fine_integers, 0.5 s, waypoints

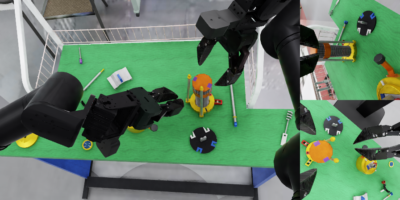R 522 -203 183, -27 41 -87, 82 57 1, 70. L 454 -128 183, 49 -51 -71, 72 70 -1, 12. Camera 160 -200 874, 38 19 -91, 10 -98 -16
52239,-20270,18290,-12327,-23664,-3394,7011,45436,-12822,18288,9280,22032,-3936,1237

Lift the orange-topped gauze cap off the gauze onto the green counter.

51263,-18669,15194,-12140,-23733,-3309,6988,45438,-12814,18285,9277,22043,-3915,1277
